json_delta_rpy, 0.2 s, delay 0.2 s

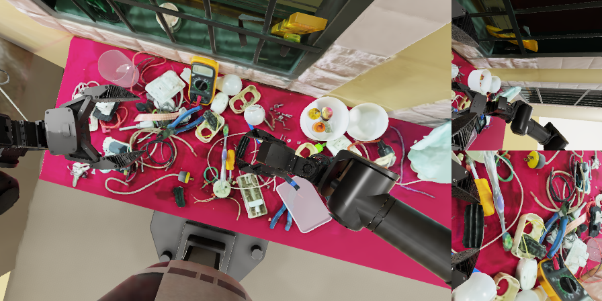R 322 -30 27, 7 66 -74, 99 -12 0, 67. L 314 161 301, 37 -92 -10, -93 -37 1, 92. Camera 307 1 760, -1 2 -100, 25 -97 -2

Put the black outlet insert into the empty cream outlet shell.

{"right": {"position": {"x": 1.0, "y": 1.7, "z": 12.6}, "rotation": {"roll": -1.7, "pitch": 0.1, "yaw": 0.0}, "grip": 0.29}}
